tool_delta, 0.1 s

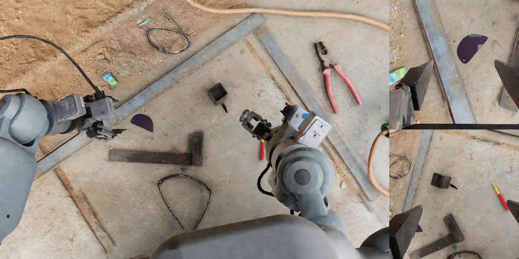R 142 1254 222, -15 88 45, 80 37 -47, 94. L -174 1372 262, 53 83 18, 28 2 -96, 68. Camera 1451, 0 99 17, 100 0 0

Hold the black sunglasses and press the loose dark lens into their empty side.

R489491505497494513488 L507501507487496514494
